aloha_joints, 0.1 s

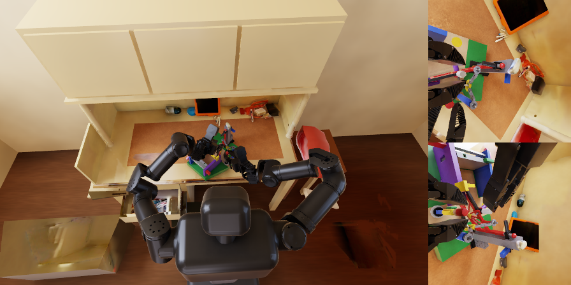R joints 68 -130 -44 -131 -99 -12 -42, 488 -61 141, 77 42 -48, 48 -88 0, 25. L joints -64 28 -48 -102 102 70 49, 538 -11 175, 56 -44 -70, -63 -78 -2, 28. Camera -165 36 1249, 55 -2 -83, -5 -100 -1
[-1.124, 0.493, -0.830, -1.780, 1.781, 1.217, 0.848, 0.30, 1.192, -2.275, -0.760, -2.291, -1.721, -0.209, -0.741, 0.27]

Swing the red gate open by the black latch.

[-1.102, 0.481, -0.845, -1.763, 1.710, 1.198, 0.793, 0.29, 1.192, -2.275, -0.760, -2.291, -1.721, -0.209, -0.741, 0.27]
